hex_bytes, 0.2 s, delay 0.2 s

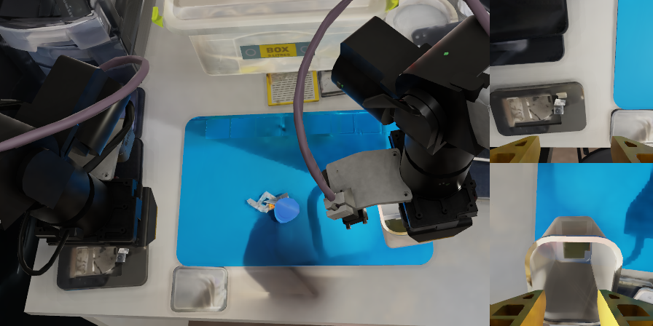R 100 616 229, 1 100 0, -14 0 99, 33. L -223 609 219, 1 99 12, 100 -1 -5, 45. Camera 702, -12 90 42, 99 13 0

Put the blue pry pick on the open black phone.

7FA80674A78A850805A7C82E96C82580B7C77A5761
